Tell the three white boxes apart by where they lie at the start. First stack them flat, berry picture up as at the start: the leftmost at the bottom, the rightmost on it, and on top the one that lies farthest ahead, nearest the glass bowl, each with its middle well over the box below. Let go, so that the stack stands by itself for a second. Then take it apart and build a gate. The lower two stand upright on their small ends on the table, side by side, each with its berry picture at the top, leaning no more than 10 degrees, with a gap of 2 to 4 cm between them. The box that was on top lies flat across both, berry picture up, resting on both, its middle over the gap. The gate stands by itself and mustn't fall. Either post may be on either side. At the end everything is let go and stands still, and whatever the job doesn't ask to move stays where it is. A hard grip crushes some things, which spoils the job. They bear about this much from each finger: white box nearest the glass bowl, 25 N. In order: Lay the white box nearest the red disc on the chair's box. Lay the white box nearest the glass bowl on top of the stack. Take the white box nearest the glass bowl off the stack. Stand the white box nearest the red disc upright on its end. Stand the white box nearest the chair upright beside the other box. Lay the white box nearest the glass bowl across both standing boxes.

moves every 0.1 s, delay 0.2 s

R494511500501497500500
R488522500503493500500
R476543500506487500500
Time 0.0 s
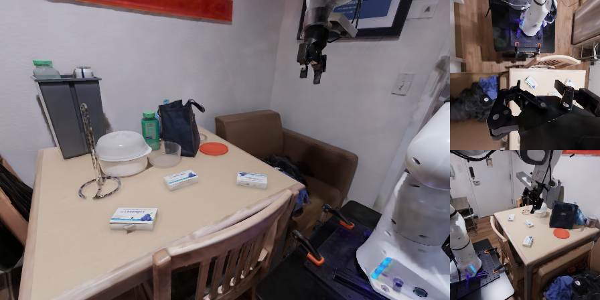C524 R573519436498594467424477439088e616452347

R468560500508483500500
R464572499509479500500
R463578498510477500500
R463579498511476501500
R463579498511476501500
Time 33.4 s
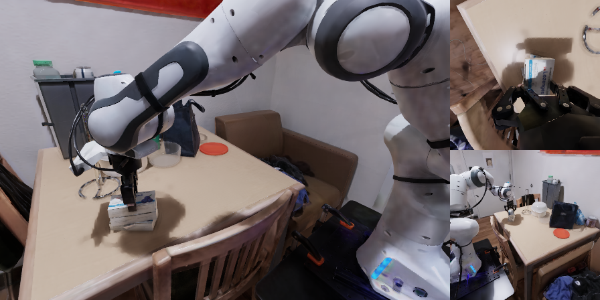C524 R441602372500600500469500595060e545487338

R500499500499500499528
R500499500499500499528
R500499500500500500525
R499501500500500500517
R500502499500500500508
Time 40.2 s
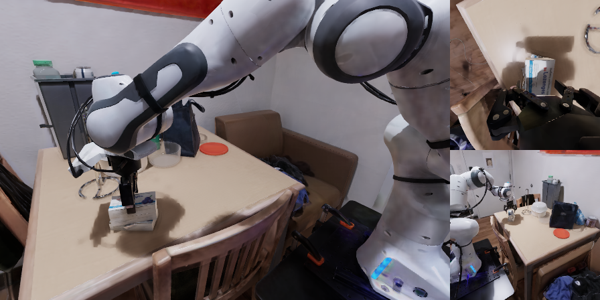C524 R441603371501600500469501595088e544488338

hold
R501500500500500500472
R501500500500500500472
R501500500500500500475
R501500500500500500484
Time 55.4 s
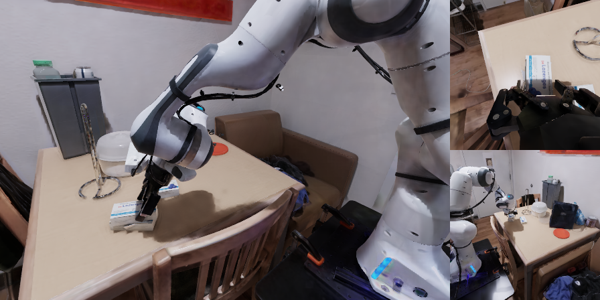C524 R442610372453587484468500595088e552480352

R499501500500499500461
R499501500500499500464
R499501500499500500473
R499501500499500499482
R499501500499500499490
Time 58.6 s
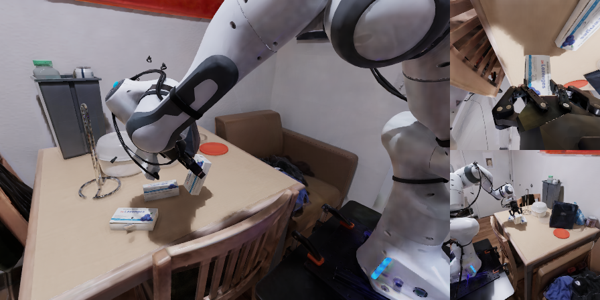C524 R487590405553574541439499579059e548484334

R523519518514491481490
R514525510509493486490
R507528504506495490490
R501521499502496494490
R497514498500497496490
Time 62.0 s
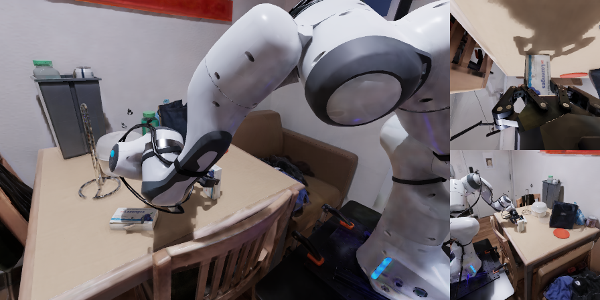C524 R495602411563550559431502572059e540497328

R499509502
R499510502
R499512502
R500500500500500500490
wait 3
R500500500500500500529
R500500500500500500529
R500500500500500500528
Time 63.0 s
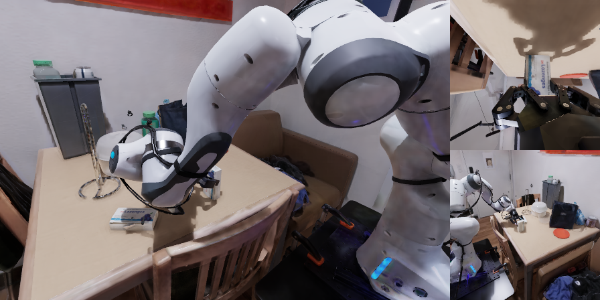C524 R495602411563550559431502572060e540498328

R500500500500500500519
R500500500500500500511
hold
hold
hold
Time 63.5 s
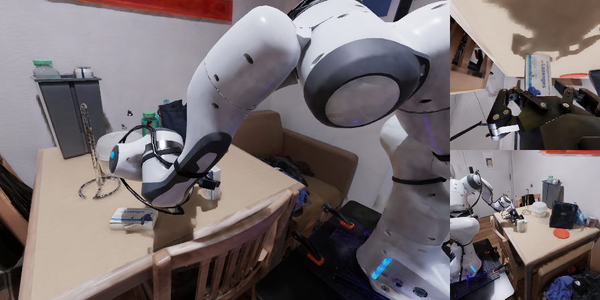C524 R495602411563550559431502572088e540497328

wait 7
R494495494496502504500
R487490488493505508500
R478486480488508514500
R473483475484511518500
R471485472482513521500
R471489472482513523500
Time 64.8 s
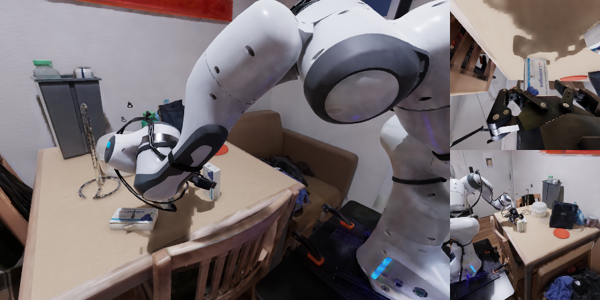C524 R490601407561561551435501576088e541495331

R472495473483513524500
R472499473484513524500
R473502472485514524500
R475503471486514525500
R476503471487515526500
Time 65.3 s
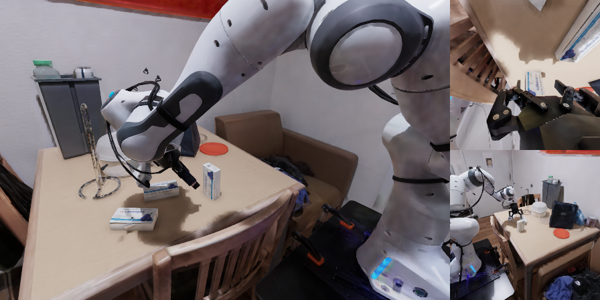C524 R477599398545586525448502585088e545487337

R478503470488516526500
R480502469489516526500
R481501468490516526500
R482501468491516526500
R483501468491517526500
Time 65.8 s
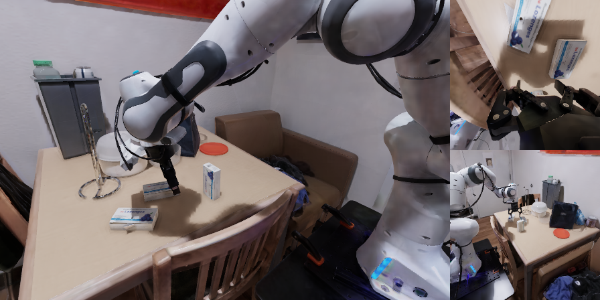C524 R465600391519598507460501592088e550481341

R484501468492517526500
R484501469493517526500
R486500471494515525500
R488500473495514524500
R493500478496511520500
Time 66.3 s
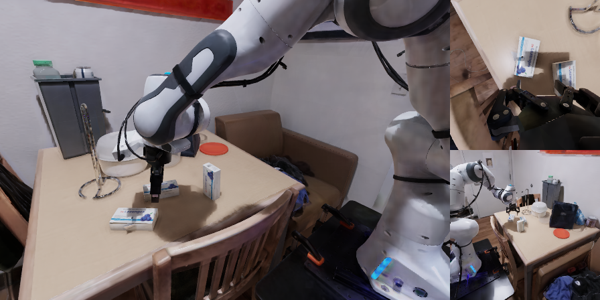C524 R452601381484599496478500597088e554476342

R496500482498510517500
R501500487499507512500
R503499490499505508500
R506499493499503505500
R507499495500502504500
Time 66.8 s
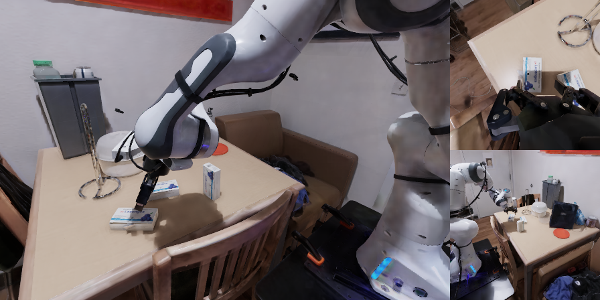C524 R445602374459591496491500600088e556475343

R508499496
R510500496
R511500496
R511501496
R511501496
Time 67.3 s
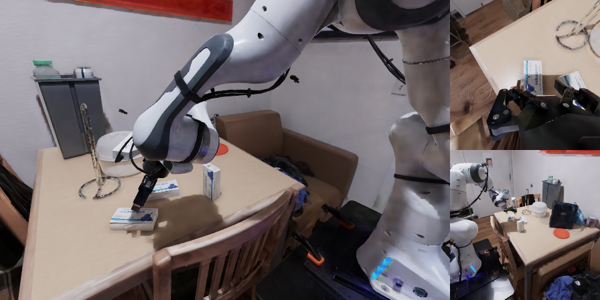C524 R443601373454589497493500600088e556475344

R511501497
R510500497
R508499498
R505499499
R502499499
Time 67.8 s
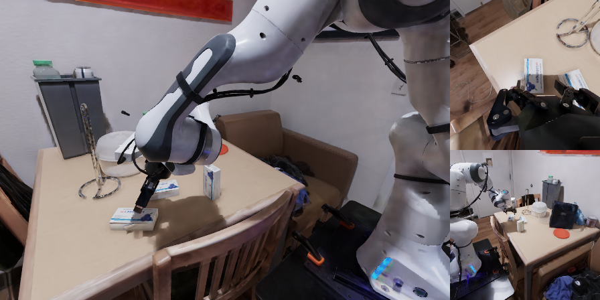C524 R446602372455589497493500600088e556474344

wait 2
R498501500
R498501501
R498501501
R498501501
R498501501
R498501501
R498501501
R498501501
R498501501
R498501501
R498501500
R498501501
R498501500
R495512500
R492523499
R493523499
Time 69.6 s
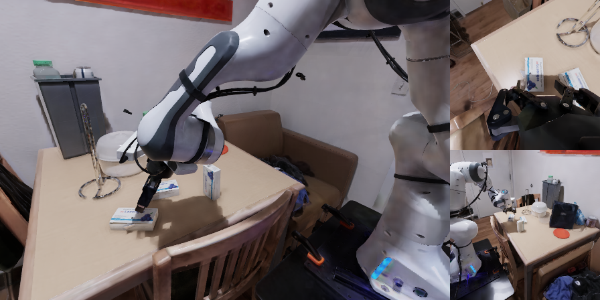C524 R446601372455589497493500600088e557474344

R491526500
R490524500
R490522500
R490520500
R492514500
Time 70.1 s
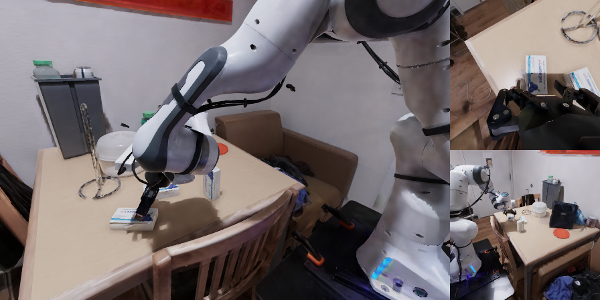C524 R445609372455589497493500600088e552478345

R493511500
R494509500
R494509500
R494510500
R494511500
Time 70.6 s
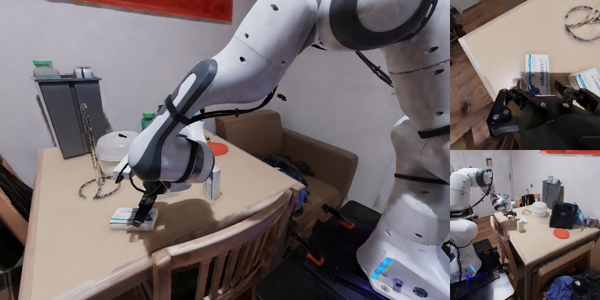C524 R443614372455589497493500600088e549482346

R495510500
R496507500
R497504500
R497502499
R498500499
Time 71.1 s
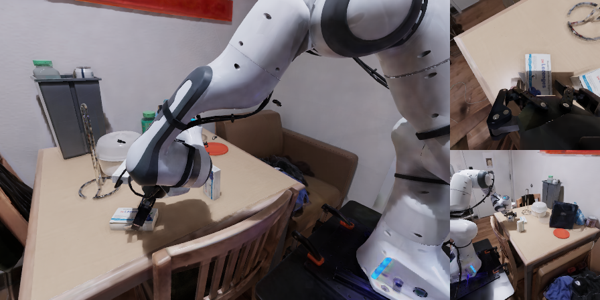C524 R442617372455589497493500600088e547484347

hold
hold
hold
hold
R500501500500501499461
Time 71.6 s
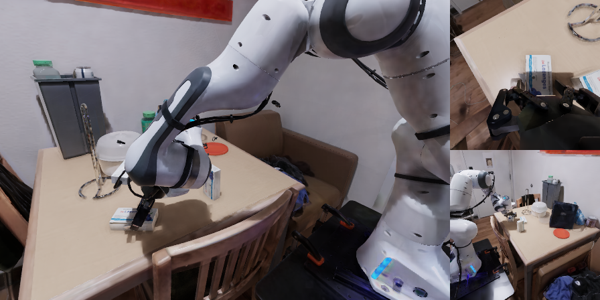C524 R441617372455589497493500600088e547485347

R500500500500501499461
R500500500500501499464
R500500500499501499473
R500500500499501499482
R501501499499500499490
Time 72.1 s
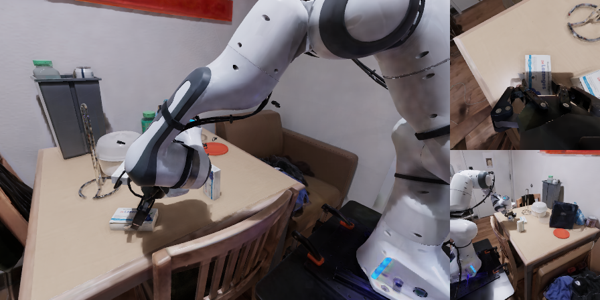C524 R441617372455589497493500600059e547485347

R501501499499500499489
R501501498499500499489
R501501499
R501501499
R501501499
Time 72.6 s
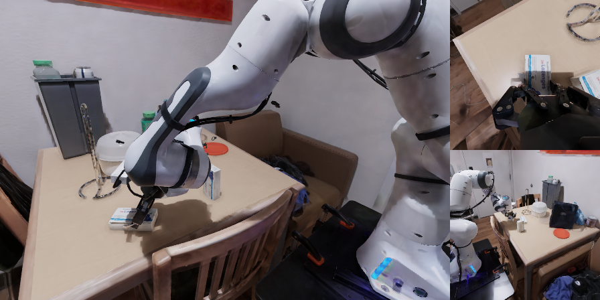C524 R441617372455589497494500600059e547485347

R501501499
R501501499
R501501499
R502490499500497495490
R503479499501495489490
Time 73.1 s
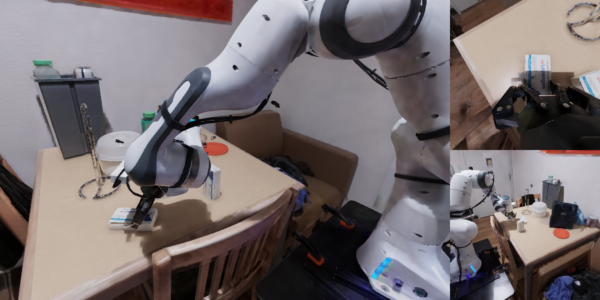C524 R441617372455589497494500600059e547484345

R507468501502492482490
R512460503503490477490
R517460508504490476490
R520464513505489475490
R524473518505489475490
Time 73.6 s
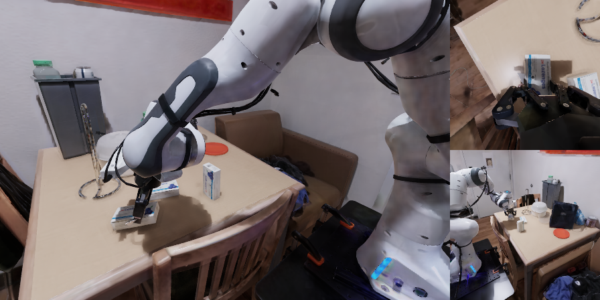C524 R445610373479598496483501598059e548483340

R526481520506488475490
R525486521507488475490
R523491521509487475490
R521494520510487475490
R519495520511486476490
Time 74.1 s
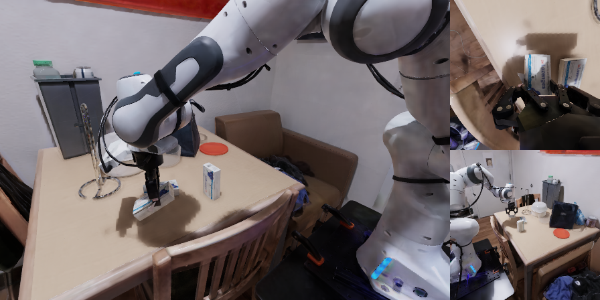C524 R458602381515599503469502595059e548483338

R518495520511486476490
R518495520512485476490
R518494520512484476490
R518494520512484476490
R519494520512484476490
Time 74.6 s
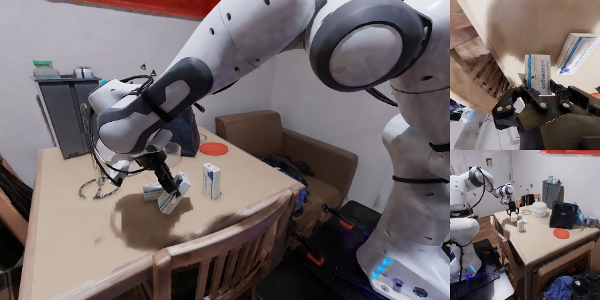C524 R470599389545586523456499590059e543491335

R520494521512483476490
R519495520512484477490
R519496519512484478490
R516499515510486480490
R513502513509487482490
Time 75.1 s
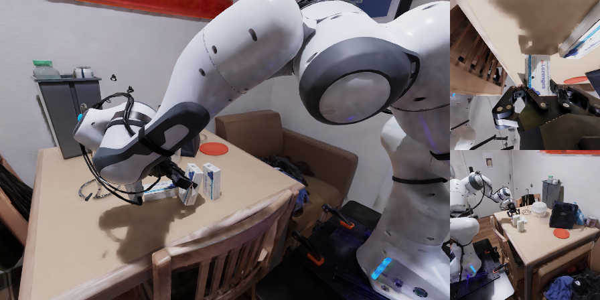C524 R481596398563562547442497581059e539499330

R509508508505490486490
R505513505503491489490
R502511502499494493490
R499508500497495496490
R498504499496497498490
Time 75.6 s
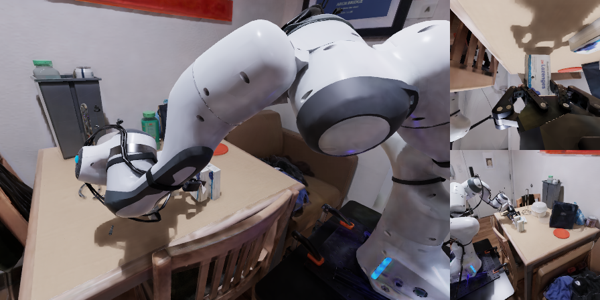C524 R485597402566544561434496575059e537506325

R496502498495497498490
R496502497495497499490
R496503496494497498490
R496503496495498499490
R497503497496498500490
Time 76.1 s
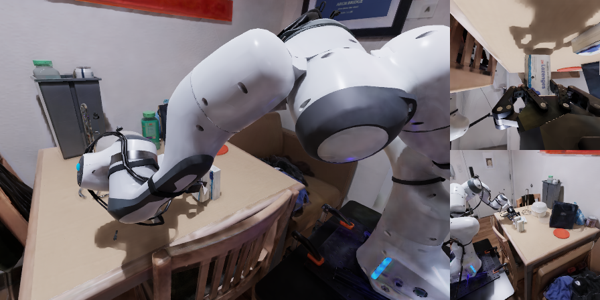C524 R485598402566543562433498574059e537507324

R498503498497499501490
R498504498
R499503498
R500503498
R501502499
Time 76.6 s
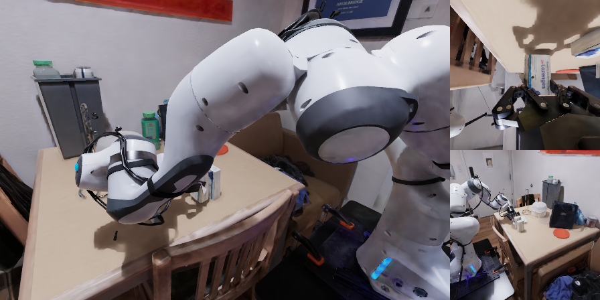C524 R484598402565544562431500572059e537507324

R501501499
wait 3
R502501500
R502501500
R502501500
hold
hold
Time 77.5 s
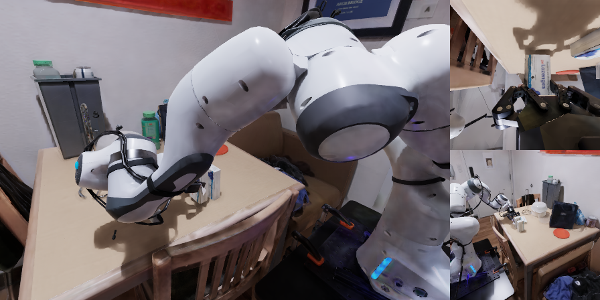C524 R484598401565545561431501573059e537507324

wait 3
R500503500
R500506500
R500509500
R500507501
R500508501
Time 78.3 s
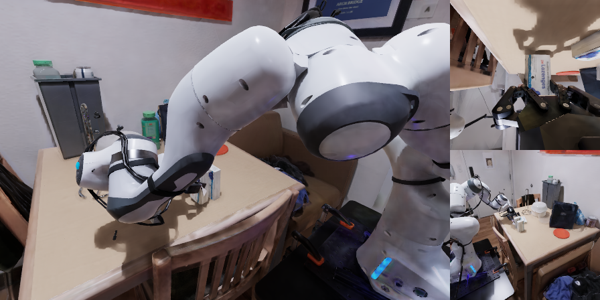C524 R485599401565546561431501573059e537506324

R499509502
R499508502
R499507502
R498506502
R498505502
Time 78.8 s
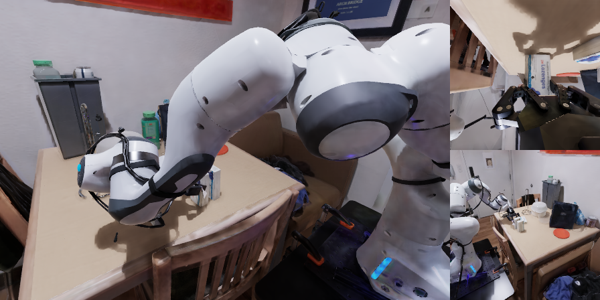C524 R485601401565546560431502573059e537507324

R498505502
R498504502
R498503502
R497502502
R496500502
R497500502
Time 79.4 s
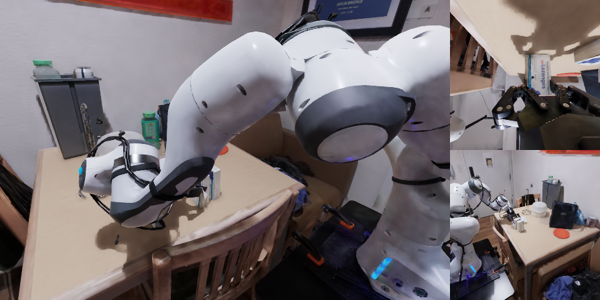C524 R486602401565546561431501573059e537508324

R498500501
hold
hold
R500500500500500500529
R500500500500500500529
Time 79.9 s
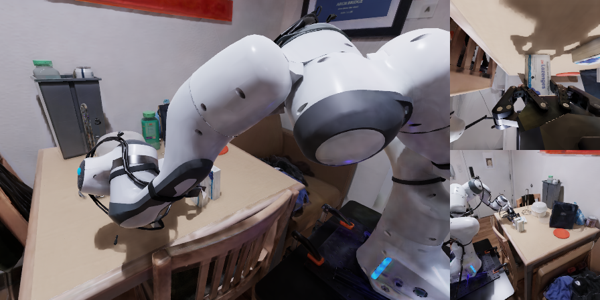C524 R485602401565545561431500573059e536509324

R500500500500500500528
R501499500500500500520
R501498500500500500511
R501497500
R500497499
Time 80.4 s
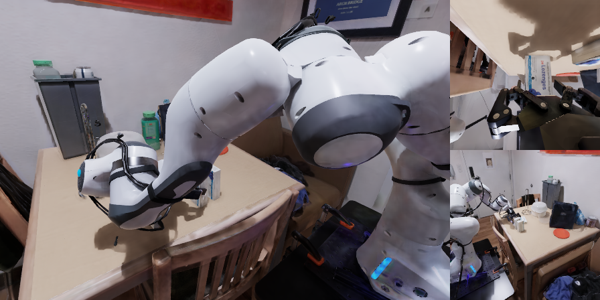C524 R485603401565545561432500573088e536509324

R500498499
R501498499
R501498499
R501498499
R501498499
R501498499
R501498499
R501498499
R495493493496502504500
R488489487492504508500
R478487487486506515500
R470486490482508520500
R466491500480509523500
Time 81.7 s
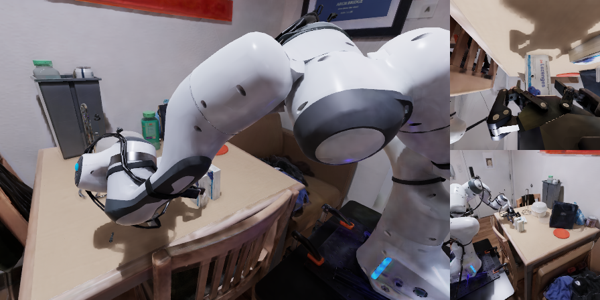C524 R482601399564551557433499575088e537506326

R465496508479510525500
R465503513479510525500
R465507514479509525500
R464509514481509526500
R463509512482508526500
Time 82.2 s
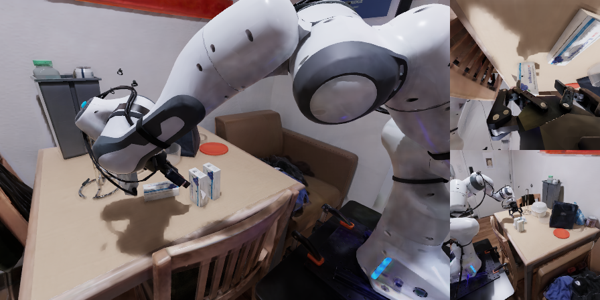C524 R469597401549580535444499583088e539497336

R464508511483508526500
R465507510483508526500
R470507509485508525500
R474506508486507523500
R480506505489506519500
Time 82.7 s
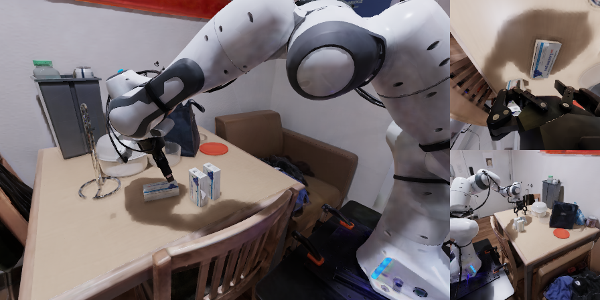C524 R455599407521597512454499589088e542493347

R485506502491504515500
R490505498494503511500
R494505496495502507500
R498505495496501504500
R501505495497500502500
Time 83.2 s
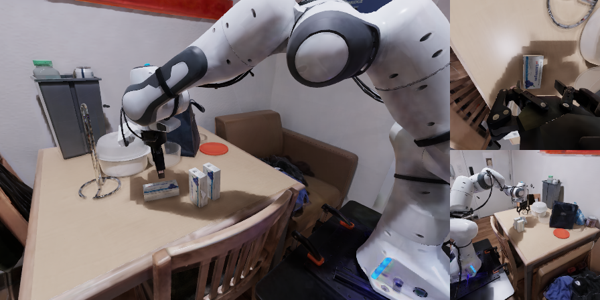C524 R448599410503600502460499592088e543491352

R502505497
R503505497
R503505497
R503504498
R503503499
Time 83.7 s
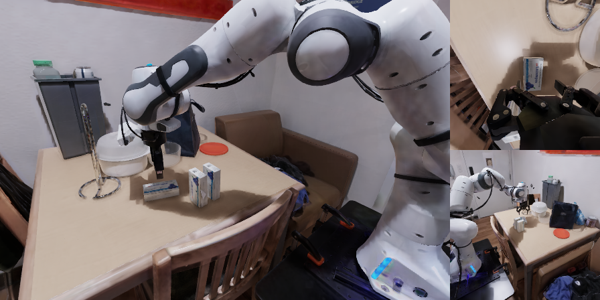C524 R447600410501600501461500592088e544490353

hold
hold
hold
hold
hold
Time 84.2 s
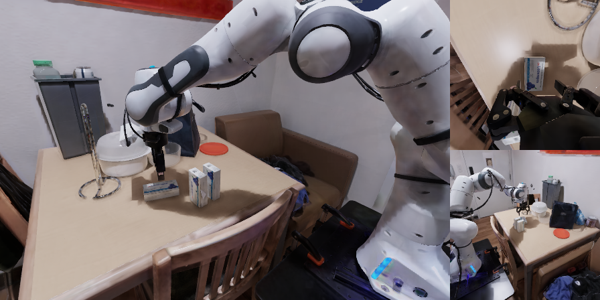C524 R448601409501600500460501592088e544490353

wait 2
R500511500
R500522500
R500521501
R499526502
R498526503501499500500
R497526504
R496525504
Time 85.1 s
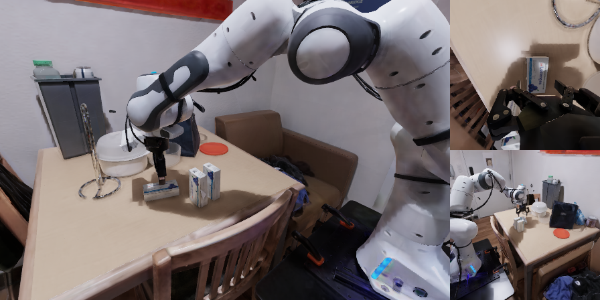C524 R449605408501600499460501592088e544491353

R496519504
R496516504
R495514504
R495515504
R495516504
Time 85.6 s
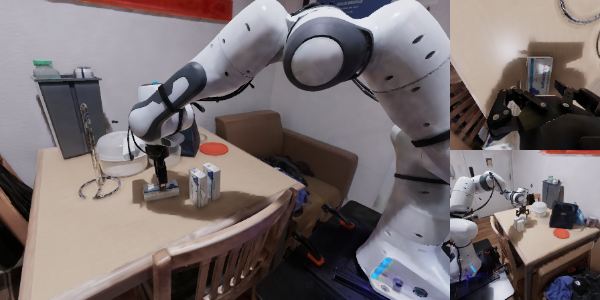C524 R450611408501600499460501592088e542493354

R495517505
R495515505
R495512505
R495509504
R494507504
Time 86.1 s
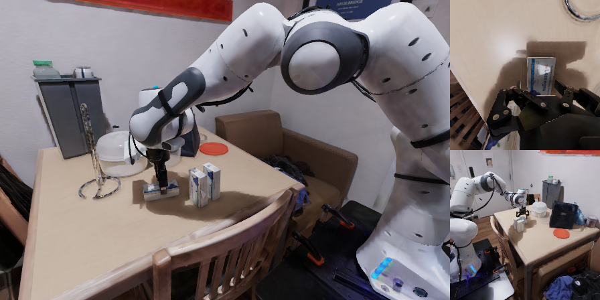C524 R450615408501600499460501592088e541495354

R494506504
R494506504
R494506504
R495505504
R496503503
R498501502
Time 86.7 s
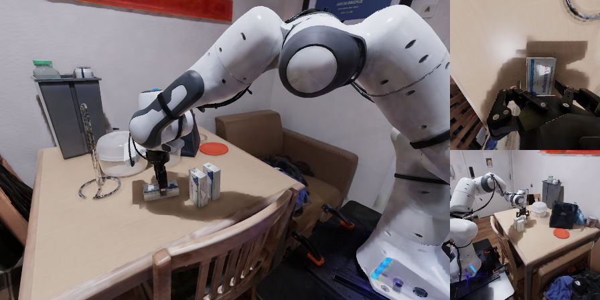C524 R449616409501600500460501591088e541496354

hold
R500498499
R501498499
R502498499
R503499499
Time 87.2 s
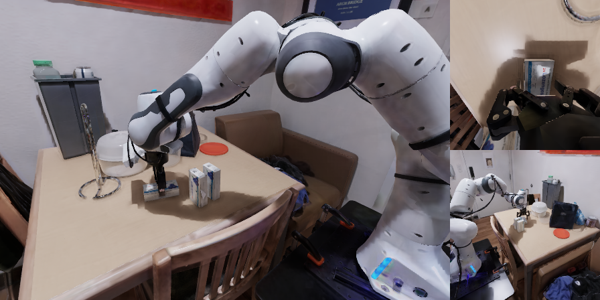C524 R448617409500600500459500591088e540498355

R503499499
R503499499
R503499499
R503499499
R503499499
R503499499
R502499499
R502499499
R502499499
R501498499
R501499499
R501499499500500500472
R501499499500500500472
R501499499500500500475
R501499499500500500484
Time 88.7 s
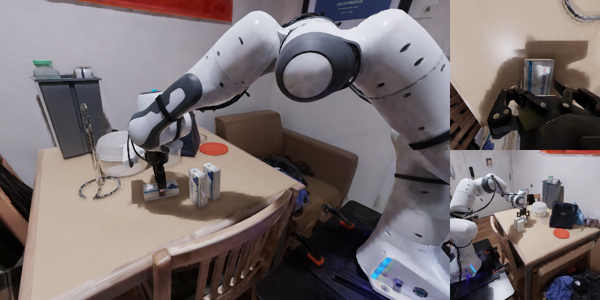C524 R448617409501600500459500591076e540498355

R501499499500500500493
hold
hold
hold
hold
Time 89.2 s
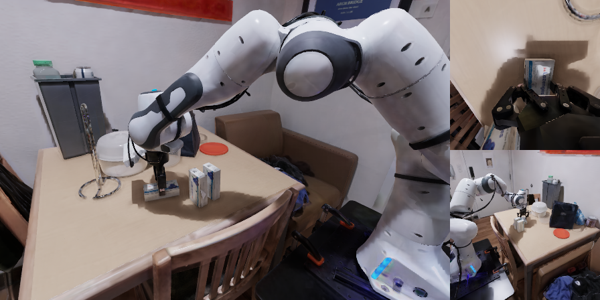C524 R448617409501600500460501591060e540497354

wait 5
R499486501500499500500
R499473501500498500500
R501452500500496500500
R503437499500494500500
R512428498500492499500
R521426497500491499500
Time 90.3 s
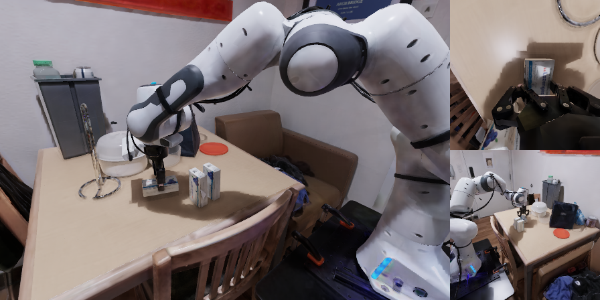C524 R447607409500600500457500590060e543492354

R537435496500489499500
R550444495501488499500
R564461492501487498500
R573473490501486498500
R576484488500487499500
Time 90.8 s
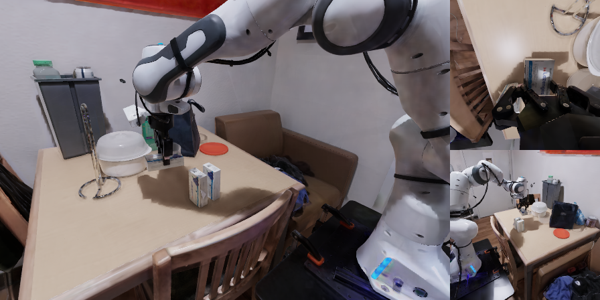C524 R457583409500600500447500585060e555477352

R574490489501487501500
R565495491501488501500
R557497492502489502500
R538502495502492502500
R522507498503494502500
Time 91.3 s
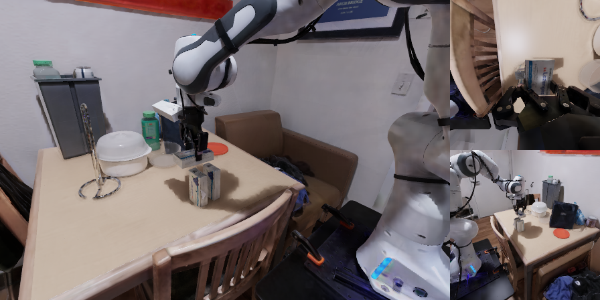C524 R483580406503600498435503576060e572463350

R508505501503496502500
R500503505504497502500
R496499507504498502500
R494497508504499502500
R494495508504499502500
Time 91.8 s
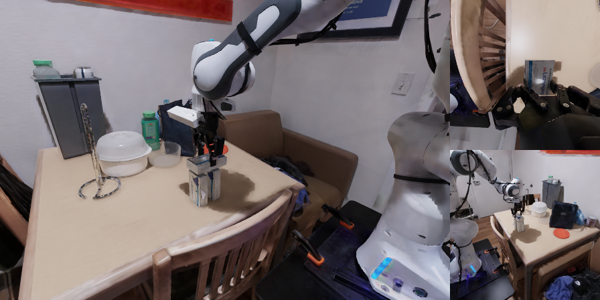C524 R490582404502600497432503573060e579460350

R494495508504499501500
R495496507503499501500
R497497505
R497498503
R498499502
